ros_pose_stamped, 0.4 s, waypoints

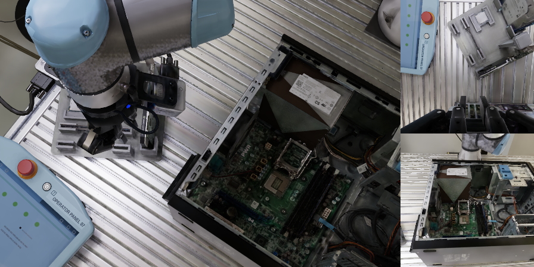R 569 -323 241, 0 3 -100, -100 3 1, 23. Camera 710 -107 951, -26 -16 -95, -51 86 0
pose: {position: {x: 0.5692, y: -0.3232, z: 0.2412}, orientation: {x: -0.696, y: 0.718, z: 0.013, w: 0.010}}
gripper: {position: 0.0231}

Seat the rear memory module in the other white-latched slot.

pose: {position: {x: 0.5549, y: -0.4376, z: 0.2229}, orientation: {x: -0.853, y: 0.521, z: 0.023, w: 0.016}}
gripper: {position: 0.0228}
